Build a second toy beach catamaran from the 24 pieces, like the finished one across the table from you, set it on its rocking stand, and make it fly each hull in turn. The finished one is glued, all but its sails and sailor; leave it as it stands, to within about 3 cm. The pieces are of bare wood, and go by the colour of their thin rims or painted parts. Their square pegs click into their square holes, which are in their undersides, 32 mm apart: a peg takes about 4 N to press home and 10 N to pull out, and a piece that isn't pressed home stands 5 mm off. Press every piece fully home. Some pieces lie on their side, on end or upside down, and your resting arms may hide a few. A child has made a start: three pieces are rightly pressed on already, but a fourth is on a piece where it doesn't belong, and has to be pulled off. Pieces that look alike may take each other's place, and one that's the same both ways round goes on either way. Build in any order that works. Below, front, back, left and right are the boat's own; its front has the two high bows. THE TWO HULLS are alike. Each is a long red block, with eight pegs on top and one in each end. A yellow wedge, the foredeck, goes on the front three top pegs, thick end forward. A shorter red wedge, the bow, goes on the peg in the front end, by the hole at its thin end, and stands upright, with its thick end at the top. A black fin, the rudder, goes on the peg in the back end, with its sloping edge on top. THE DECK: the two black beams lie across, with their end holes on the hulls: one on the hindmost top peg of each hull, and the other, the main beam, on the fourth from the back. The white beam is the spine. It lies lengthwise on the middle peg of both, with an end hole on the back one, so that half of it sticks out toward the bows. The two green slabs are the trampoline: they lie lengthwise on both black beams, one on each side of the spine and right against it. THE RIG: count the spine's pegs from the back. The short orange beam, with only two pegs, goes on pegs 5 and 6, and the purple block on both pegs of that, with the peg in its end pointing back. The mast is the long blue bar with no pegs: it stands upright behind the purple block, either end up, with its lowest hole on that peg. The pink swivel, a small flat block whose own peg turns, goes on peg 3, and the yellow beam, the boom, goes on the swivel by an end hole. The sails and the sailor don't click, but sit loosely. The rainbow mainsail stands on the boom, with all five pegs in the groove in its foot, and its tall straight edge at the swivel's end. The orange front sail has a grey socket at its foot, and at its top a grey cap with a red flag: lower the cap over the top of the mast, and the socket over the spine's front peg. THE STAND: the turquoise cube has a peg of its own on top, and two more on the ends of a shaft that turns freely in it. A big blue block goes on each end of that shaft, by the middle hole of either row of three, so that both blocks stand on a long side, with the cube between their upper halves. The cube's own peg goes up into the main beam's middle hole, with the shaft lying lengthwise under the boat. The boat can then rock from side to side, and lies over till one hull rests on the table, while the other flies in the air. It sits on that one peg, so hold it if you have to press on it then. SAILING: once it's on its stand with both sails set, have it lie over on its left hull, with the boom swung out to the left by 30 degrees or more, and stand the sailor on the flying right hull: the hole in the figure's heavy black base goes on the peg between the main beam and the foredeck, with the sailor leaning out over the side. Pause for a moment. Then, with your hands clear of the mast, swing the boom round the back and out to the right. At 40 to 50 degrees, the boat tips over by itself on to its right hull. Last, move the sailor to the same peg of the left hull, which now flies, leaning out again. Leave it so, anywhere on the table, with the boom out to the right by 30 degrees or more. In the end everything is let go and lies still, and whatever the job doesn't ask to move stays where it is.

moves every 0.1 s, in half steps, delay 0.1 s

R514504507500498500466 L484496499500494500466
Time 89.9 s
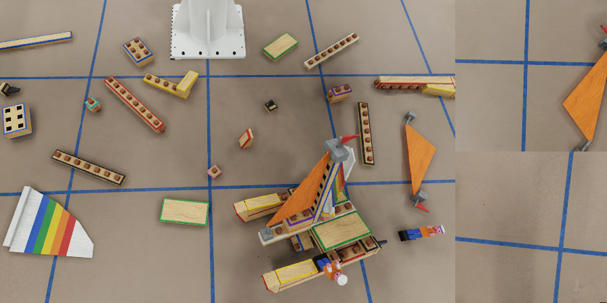C566 R305656311502600500401502485087 L686645355501600494400501494087

R529506515500496500466 L466492498500490500466
R566514533500490500466 L424484496500476500466
R598522551500486500490 L388478494500466502490
R635530571500480500481 L342480492500452502480
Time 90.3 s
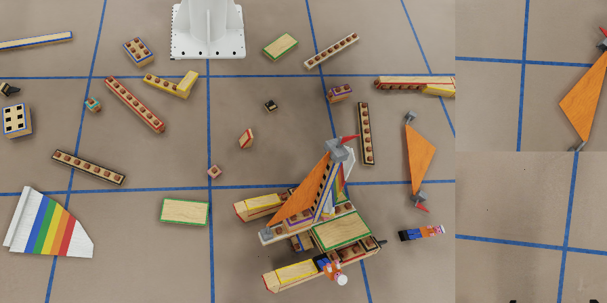C566 R310657313502600500402502483059 L680644355502600495401501488060

R664538586500476502495 L308484491500442502494
R685542597500472502500 L284490489500434502500
R697544604500470502500 L270498491502430502500
R703544606500470500500 L262502490502428502500
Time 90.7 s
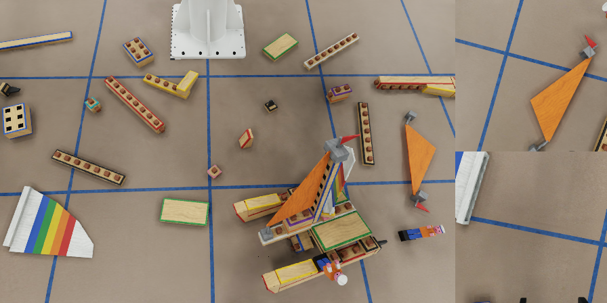C566 R333662325501600500404501471054 L654642353502600495408500460053

R705544608500470500500 L258506492502428502500
R707544608500470500500 L258510492500426502500
R707546610500470500500 L256512492500426502500
R707546610500470500500 L256514492500426502500
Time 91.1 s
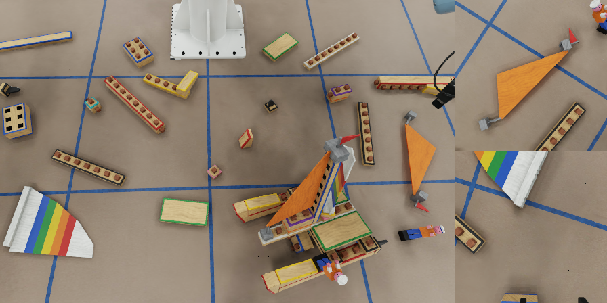C566 R354667336501600500408501461054 L629643352503600497422500437053

R709546610500470500500 L256514492500426504500
R709546610500470500500 L256516492500426504500
R709544610498468500500 L256518492500426504500
R711544608498468500500 L256522492500426504500
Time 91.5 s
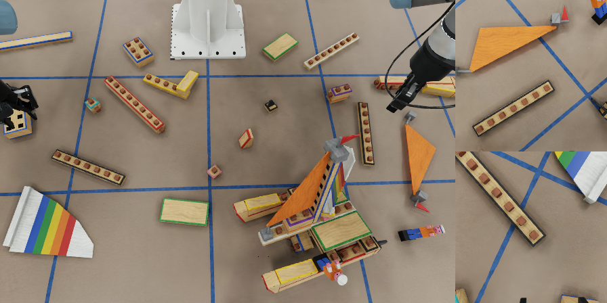C566 R379673349501600501414501449054 L600645351502600498445499416053

R709544608498468500500 L258526492502426502500
R707544608500470500500 L260534492502426502500
R707544608500470500500 L260538492502428502500
R693540602500472500500 L262548492502428502500
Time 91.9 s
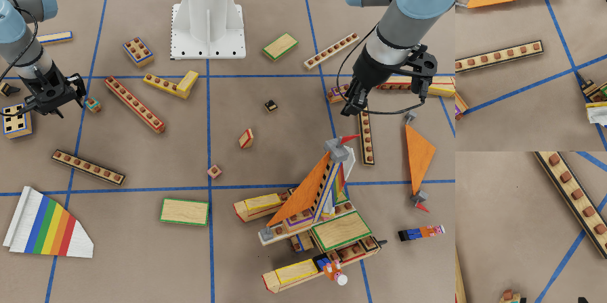C566 R404678362500600500421500438054 L571649350502600499473499404053

R682538595500474500500 L264556492500428502500
R654532582500478500500 L278572493500432502500
R633528571500480500500 L292586494500438502500
R600522553500486502500 L322602495500446502500
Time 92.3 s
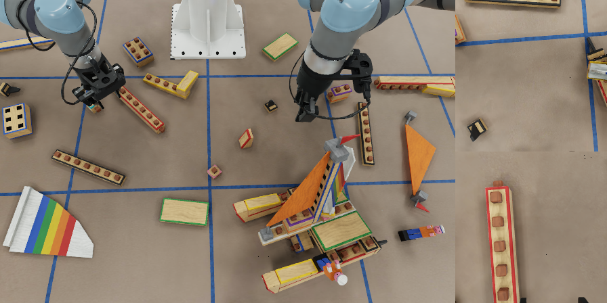C566 R427683374500600500429500430054 L541658348501600500505499400053

R574518540500490502500 L348616495500454502500
R547510526500494502500 L380616496500464502500
R527506515 L402610497500472502500
R516504509 L428588498500480502500
